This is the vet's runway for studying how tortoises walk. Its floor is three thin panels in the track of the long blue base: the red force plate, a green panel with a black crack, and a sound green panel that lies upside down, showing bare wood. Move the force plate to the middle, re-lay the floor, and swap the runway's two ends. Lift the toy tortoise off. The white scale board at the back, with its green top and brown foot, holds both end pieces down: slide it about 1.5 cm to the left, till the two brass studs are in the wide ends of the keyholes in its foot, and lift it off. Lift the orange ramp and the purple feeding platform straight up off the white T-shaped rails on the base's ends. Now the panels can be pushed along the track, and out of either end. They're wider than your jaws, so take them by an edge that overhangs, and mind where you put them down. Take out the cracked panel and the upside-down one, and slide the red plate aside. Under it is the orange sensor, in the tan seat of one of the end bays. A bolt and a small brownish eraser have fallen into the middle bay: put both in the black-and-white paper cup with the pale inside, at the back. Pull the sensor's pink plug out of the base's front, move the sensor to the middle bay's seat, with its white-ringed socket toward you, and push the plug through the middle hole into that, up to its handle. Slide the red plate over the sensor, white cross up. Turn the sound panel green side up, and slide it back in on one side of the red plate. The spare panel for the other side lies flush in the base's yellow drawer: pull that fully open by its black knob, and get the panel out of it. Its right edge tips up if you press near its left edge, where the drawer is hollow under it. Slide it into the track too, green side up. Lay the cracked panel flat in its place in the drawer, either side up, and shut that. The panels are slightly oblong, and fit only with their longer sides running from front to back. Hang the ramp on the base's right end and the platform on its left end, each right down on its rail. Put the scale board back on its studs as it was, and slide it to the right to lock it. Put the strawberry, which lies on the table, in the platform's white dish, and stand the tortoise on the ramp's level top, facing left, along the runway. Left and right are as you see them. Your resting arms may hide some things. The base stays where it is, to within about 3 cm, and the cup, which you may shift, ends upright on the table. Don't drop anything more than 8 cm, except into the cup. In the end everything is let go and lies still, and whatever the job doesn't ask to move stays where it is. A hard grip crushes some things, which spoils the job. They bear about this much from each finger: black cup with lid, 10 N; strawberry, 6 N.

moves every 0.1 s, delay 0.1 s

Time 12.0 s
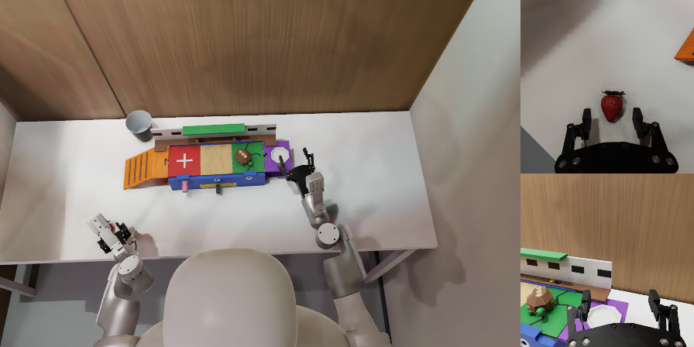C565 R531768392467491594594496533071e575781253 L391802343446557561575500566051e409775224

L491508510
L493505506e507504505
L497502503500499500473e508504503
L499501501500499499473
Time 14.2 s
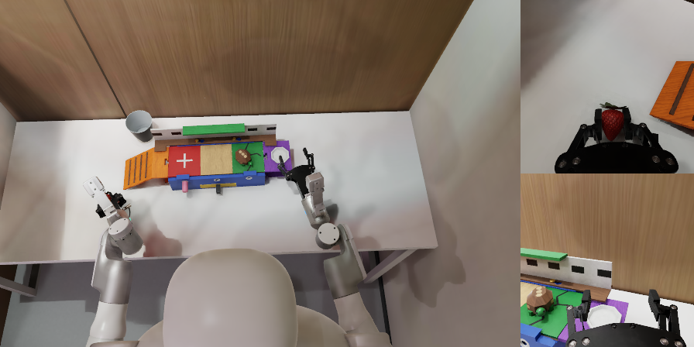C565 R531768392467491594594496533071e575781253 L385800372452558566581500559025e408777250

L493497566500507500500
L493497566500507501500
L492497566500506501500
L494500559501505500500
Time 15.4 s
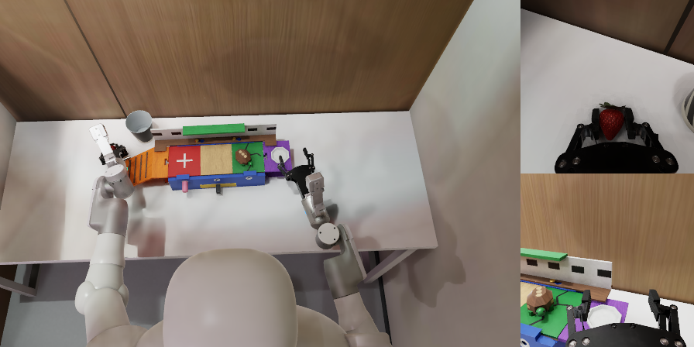C565 R531768392467491594594496533071e575781253 L381805416462557573589500546037e408762287

L501500500
hold
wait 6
R492503499497497499500 L501496498
R484506499494493498500 L502491496
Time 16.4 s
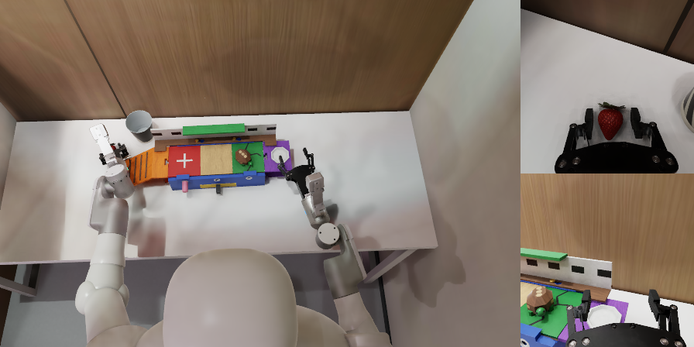C565 R530769392467493594594496533071e576781254 L381805416462557573589500546046e408762287

R466509497488486495500 L503482492
R453514495482480493500 L504474488
R447513494482478491500 L504477490
R448513496483478489500 L503485493
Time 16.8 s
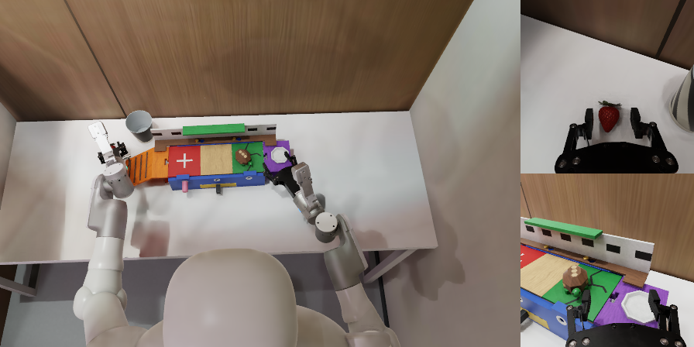C565 R515775390447515583584499554071e578779261 L383797413462557573589501546046e407764285

R462510498488484491500 L500495496
R477504500493490494500 L499499498
R490504499497495497500 L499501499
R497500501
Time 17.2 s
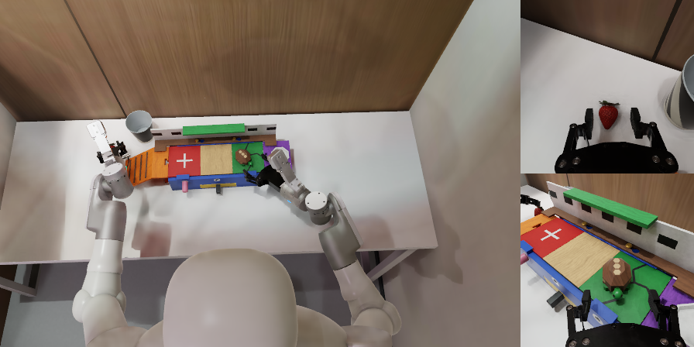C565 R502779388434533568572500570071e579775274 L383794412462557573589500546046e406764284

hold
hold
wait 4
R497502503499496500500
R495503507499493500500
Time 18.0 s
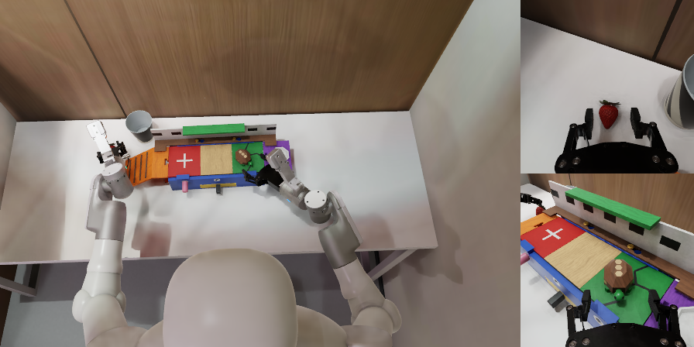C565 R501779389433534566570500571071e579774276 L383794412462557573589500546046e406764284

R491505515500488499500
R485508518500484499500
R486508519500490499500
R486506515500496500500
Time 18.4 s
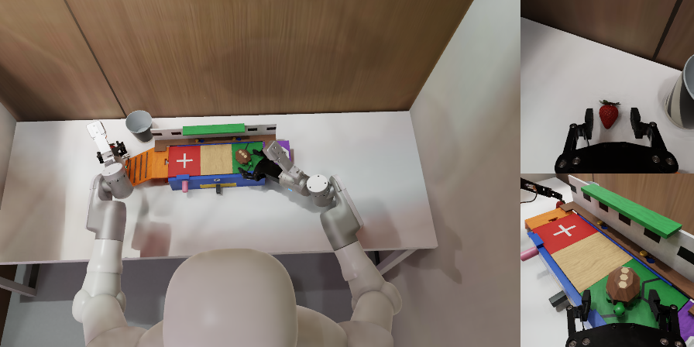C565 R496782394423535553557500582071e579769285 L383794412462557573589500546046e406764284

R486504507
R491503505
R495501503500500500463
R498500501500500500463
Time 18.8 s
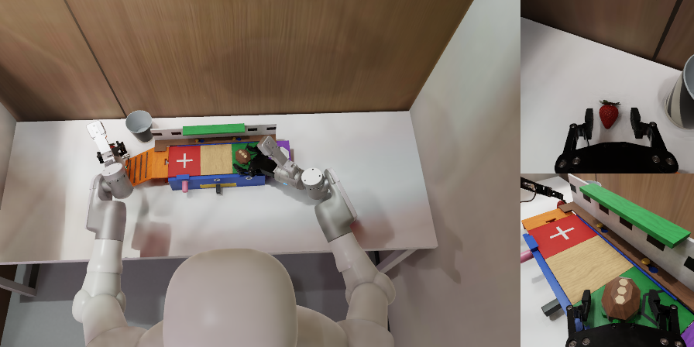C565 R492784397421535551555500584065e576767290 L383794412462557573589500546046e406764284

R499499500500500500474
R499500500500500500489
R499500500500500500489
R499500500500500500489
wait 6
Re511492504
Re516488506
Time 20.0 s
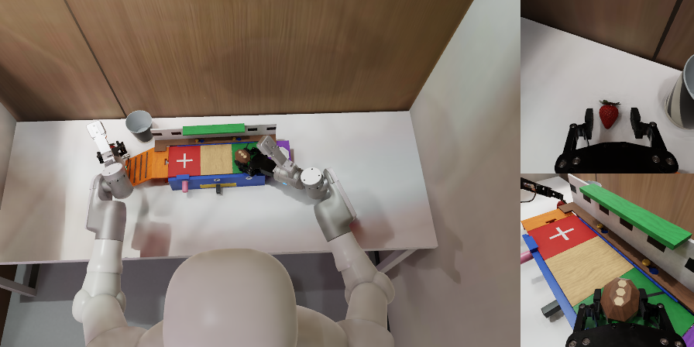C565 R491784397421534551555501584045e576767290 L383794412462557573589500546046e406764284

R503501501
hold
hold
hold
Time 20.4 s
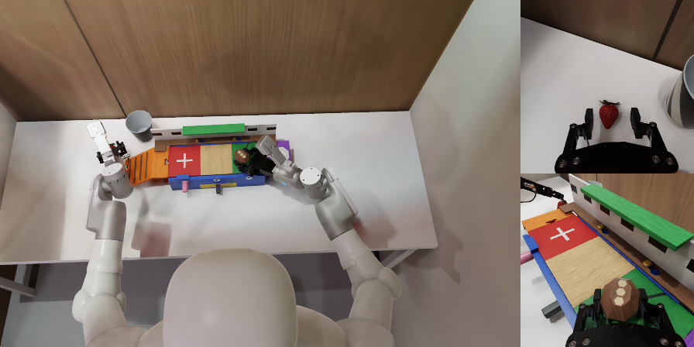C565 R491784397421535551554500584045e579764292 L383794412462557573589500546046e406764284

R502500500500501500526
R501500500500501500526
R500500499500500500520
R500499499500500500505
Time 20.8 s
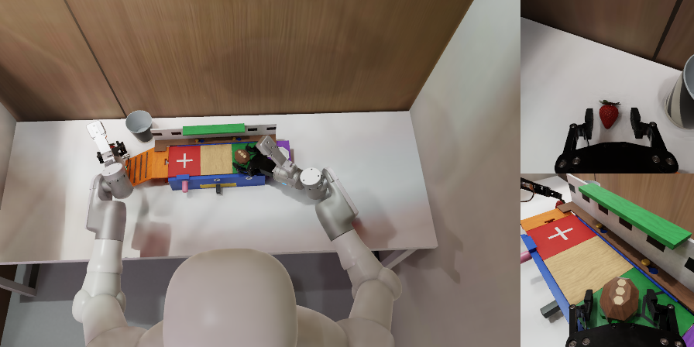C565 R492784397422535552555500583067e579764292 L383794412462557573589500546046e406764284

hold
hold
hold
R504498497
R508496495
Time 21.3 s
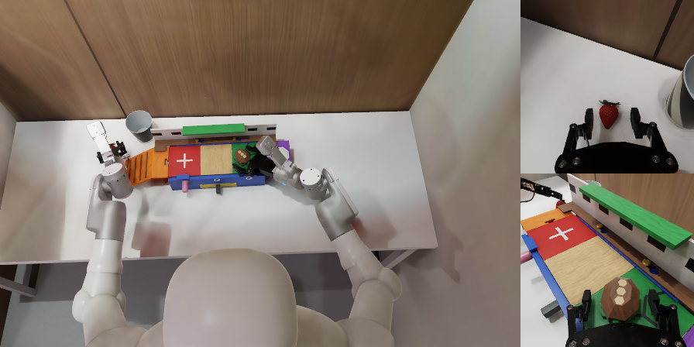C565 R492784397422535552555500583070e580764291 L383794412462557573589500546046e406764284

R516493491
R522490486
R521490484500506500500
R515492484501513500500
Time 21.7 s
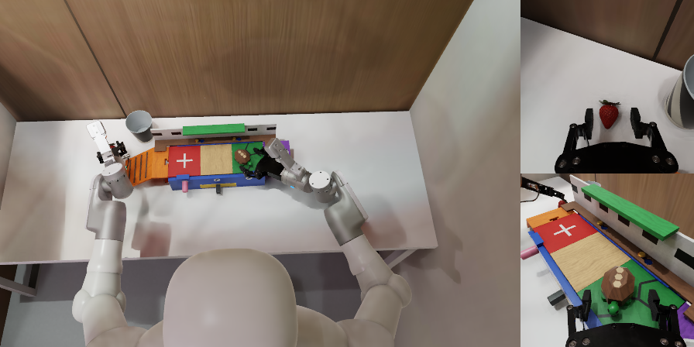C565 R499781393423535553557500582070e584766286 L383794412462557573589500546046e406764284

R500496483501524501500
R492499485500533501500
R484498484499525502500
R487497488500516502500
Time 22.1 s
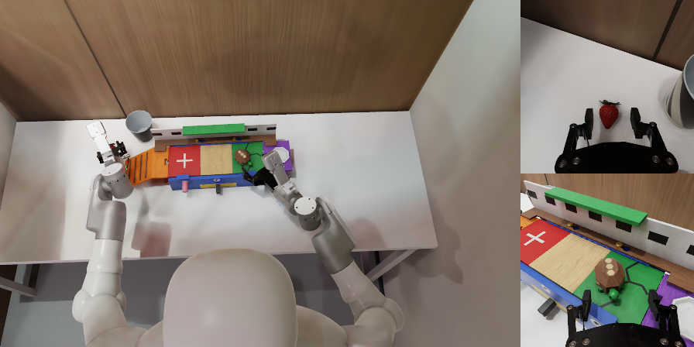C565 R501780388448535578583499556070e580775274 L383794412462557573589500546046e406764284

R495498496500508501500
R495500497
hold
hold
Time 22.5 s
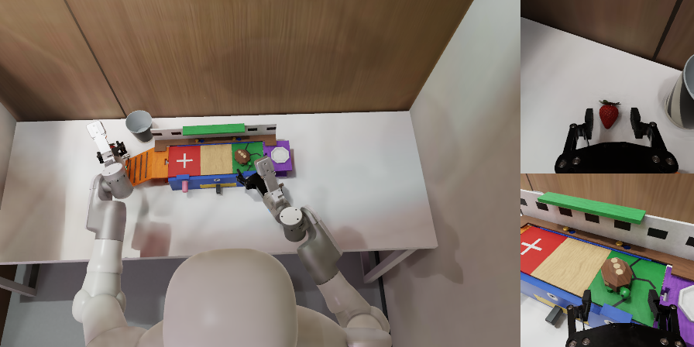C565 R498779387456535583588500547070e573778270 L383794412462557573589500546046e406764284

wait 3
R501499501501496500500
R502499502501492500500
R508501506500483499500
R509501509500475499500
R516500513501474498500
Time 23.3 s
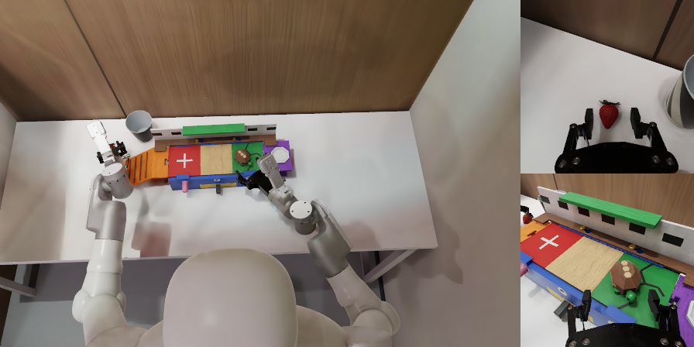C565 R498779387440534572577501564070e580774274 L383794412462557573589500546046e406764284

R514501512500473499500
R512501510500481499500
R511501509500489498500
R503502502500494499500
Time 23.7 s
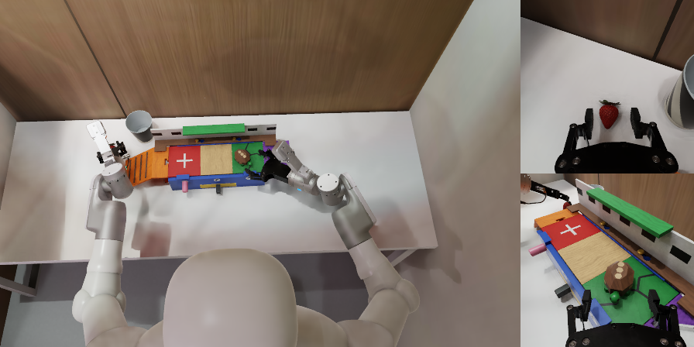C565 R501778390420534549552501585070e589764285 L383794412462557573589500546046e406764284

R504501503
R502502500
R501502500
R501502500
R501502500
R501502500
R501502500
hold
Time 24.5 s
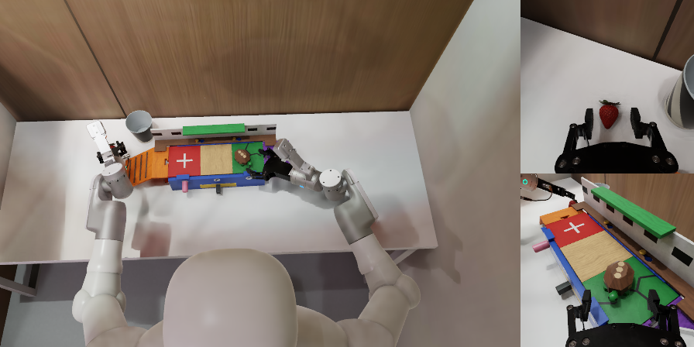C565 R502778391418534547550500587070e589762287 L383794412462557573589500546046e406764284

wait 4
R499500498500507500500
R497500497500513500500
R491500490500524501500
R488499488500534501500
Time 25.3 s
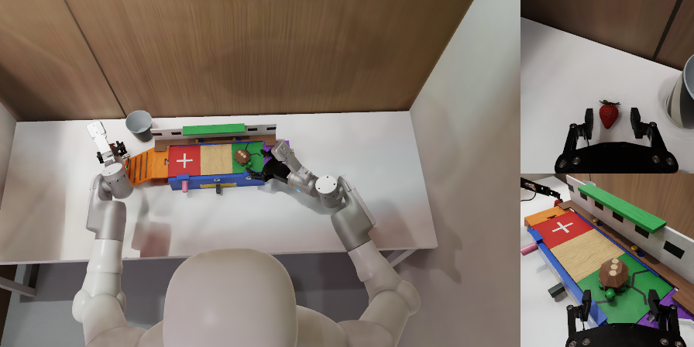C565 R503779391428535560563499577070e588766283 L383794412462557573589500546046e406764284

R485499483500526502500
R488497487500516503500
R496499496500508502500
R496499497
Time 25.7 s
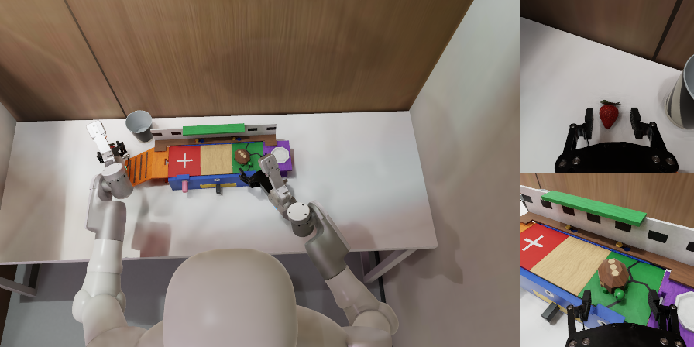C565 R500779388451534580585499553070e578776272 L383794412462557573589500546046e406764284

hold
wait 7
R501499501500495500500
R502499503500489500500
R509501508500478499500
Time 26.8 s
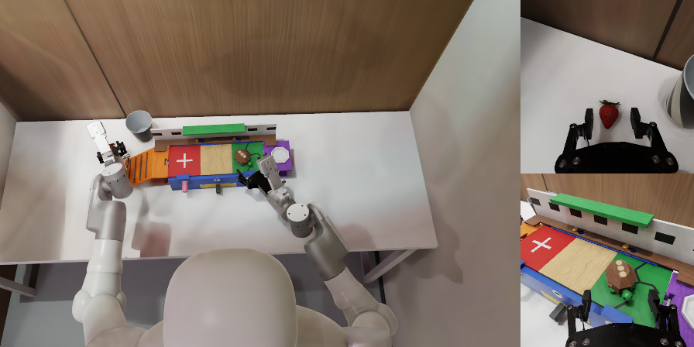C565 R498779387446533577582501557070e579775273 L383794412462557573589500546046e406764284

R513501510500470498500
R517501512500477497500
R512500510500485498500
R504501504500493500500
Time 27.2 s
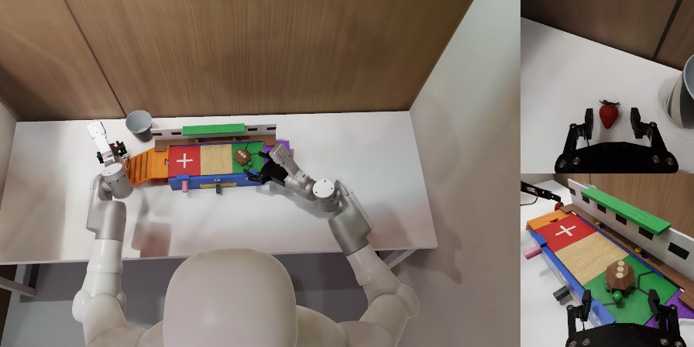C565 R501778389423534554558500582070e589766282 L383794412462557573589500546046e406764284

R505501504
R502502501
R501502500
R501502500
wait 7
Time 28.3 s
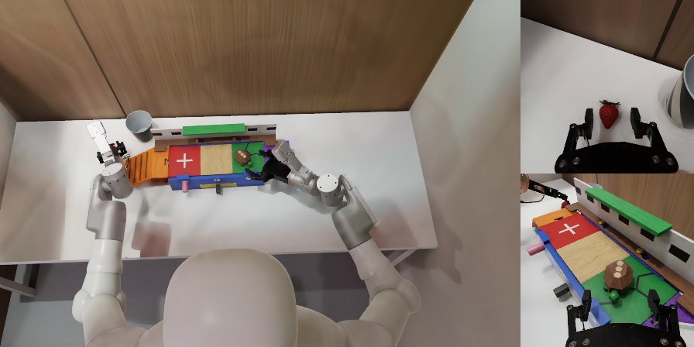C565 R502779390421534552555500584070e589764285 L383794412462557573589500546046e406764284

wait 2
R496502502500504500500
R492504504499507500500
R482506507499511500500
R478507512500515500500
R476506510500510501500
